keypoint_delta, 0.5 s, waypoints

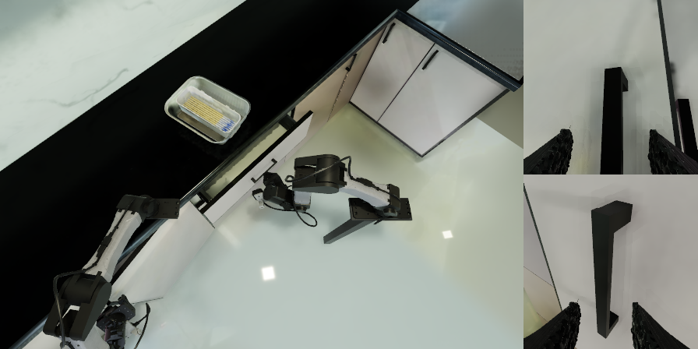R 31 1086 405, -40 54 74, -41 -83 38, 36. L -514 1097 -74, -41 73 54, -80 1 -61, 53. Camera 1358, 0 93 36, 100 0 0

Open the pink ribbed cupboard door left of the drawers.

R499502502499496502502503499 L500498499534502524470503475
